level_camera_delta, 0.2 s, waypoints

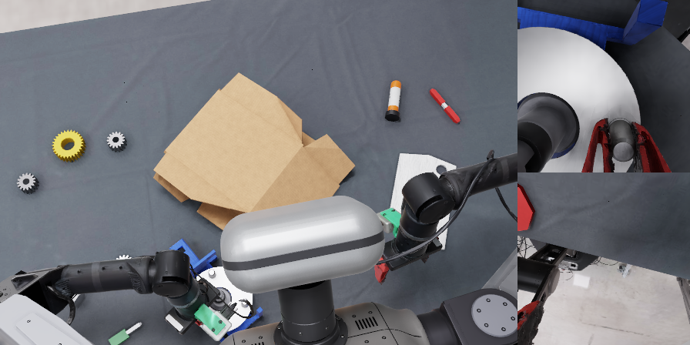R 278 1131 246, 2 96 -29, 90 11 41, 98. L -117 1247 173, 17 96 -20, -66 -3 -75, 14. Camera 1287, 0 93 37, 100 0 0

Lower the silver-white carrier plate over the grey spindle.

L501501500500499499515
